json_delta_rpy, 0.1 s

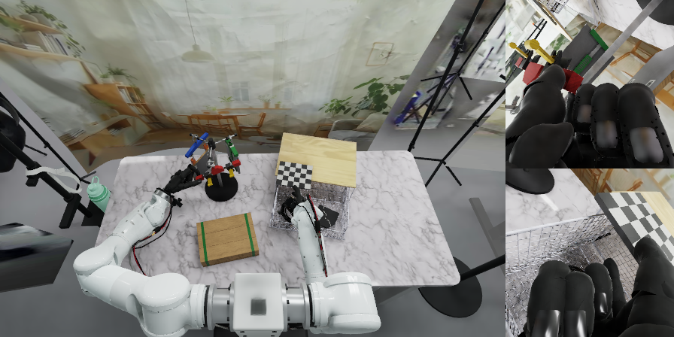R 502 -159 182, 100 4 -2, 2 0 100, 31, tips -1 -122 194, 17 -153 191, 11 -119 114, 15 -111 103, 21 -115 96. L 537 239 257, 12 -97 -19, 99 12 4, 14, tips -22 143 198, -15 154 196, -11 118 119, -7 115 105, 2 117 92. Camera -119 -7 1290, 56 2 -83, -1 -100 -3

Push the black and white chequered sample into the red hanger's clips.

{"right": {"position": {"x": 3.2, "y": 2.2, "z": 0.2}, "rotation": {"roll": 0.0, "pitch": -0.1, "yaw": 0.1}, "grip": 0.32}, "left": {"grip": 0.00}}
